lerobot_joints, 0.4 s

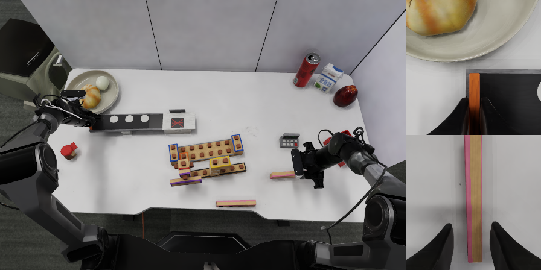R joints -8 94 -45 12 48 -112, 249 -302 60, -1 17 -98, 99 11 0, 29. L joints 21 109 -68 -15 31 29, 409 432 65, 37 2 -93, 6 -100 0, 8. Camera 2 0 859, 42 3 -91, 4 -100 -1
{"right_j1.pos": -8.4, "right_j2.pos": 94.1, "right_j3.pos": -45.0, "right_j4.pos": 11.5, "right_j5.pos": 48.1, "right_j6.pos": -111.7, "right_grip.pos": 29, "left_j1.pos": 20.9, "left_j2.pos": 109.2, "left_j3.pos": -67.5, "left_j4.pos": -14.6, "left_j5.pos": 30.5, "left_j6.pos": 28.7, "left_grip.pos": 8}

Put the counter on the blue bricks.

{"right_j1.pos": -8.4, "right_j2.pos": 94.1, "right_j3.pos": -45.0, "right_j4.pos": 11.5, "right_j5.pos": 48.1, "right_j6.pos": -111.7, "right_grip.pos": 30, "left_j1.pos": 21.3, "left_j2.pos": 108.4, "left_j3.pos": -66.6, "left_j4.pos": -14.2, "left_j5.pos": 32.0, "left_j6.pos": 29.8, "left_grip.pos": 0}
